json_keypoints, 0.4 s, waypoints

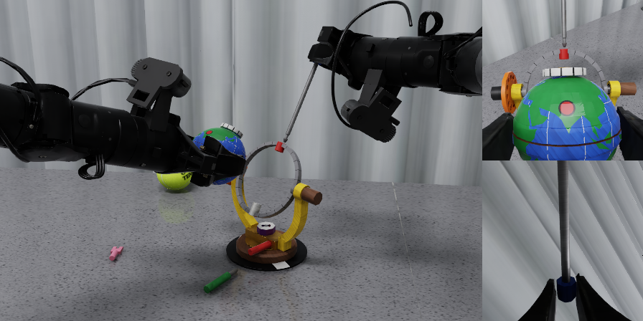R 502 -91 271, 74 67 -6, -56 66 50, 13. L 364 40 167, 72 -59 -35, -64 -76 -4, 73. Camera -311 -83 391, 94 12 -32, 13 -99 0
{"right": {"points": [413.4, -172.0, 278.2, 511.0, -102.0, 262.4, 492.4, -80.2, 278.8]}, "left": {"points": [277.2, 111.1, 208.4, 334.2, 4.3, 164.9, 394.1, 75.2, 168.2]}}

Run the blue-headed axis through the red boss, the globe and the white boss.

{"right": {"points": [412.3, -171.0, 274.9, 505.8, -96.1, 262.7, 494.4, -83.0, 272.5]}, "left": {"points": [277.2, 111.1, 208.4, 347.1, 19.5, 165.6, 381.2, 59.9, 167.5]}}
